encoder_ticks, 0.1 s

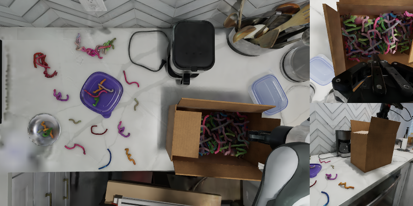R joints -7 1 -18 -90 13 86 -27, 514 -164 303, -2 22 -98, -4 97 22, 0. Camera 542 154 967, 3 -2 -100, 15 -99 3
1970,2058,1846,1020,2198,3023,1740,0

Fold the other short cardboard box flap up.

1973,2028,1851,942,2278,3030,1727,0
